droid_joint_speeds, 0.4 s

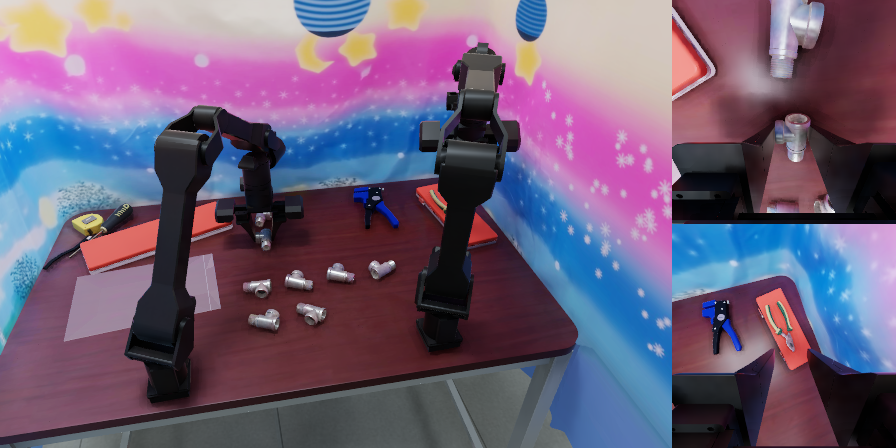R joints -28 75 70 -57 0 -8, 278 -377 201, 42 -23 -88, -35 -93 7, 37. L joints -27 123 90 -58 0 -20, 351 46 15, -2 1 -100, -12 -99 0, 31. Camera -549 80 676, 80 -18 -58, -22 -98 0

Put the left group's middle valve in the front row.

[0.00, 0.00, 0.00, 0.00, 0.00, 0.00, 0.55, 0.00, -0.01, 0.04, -0.06, 0.00, 0.01, 1.00]
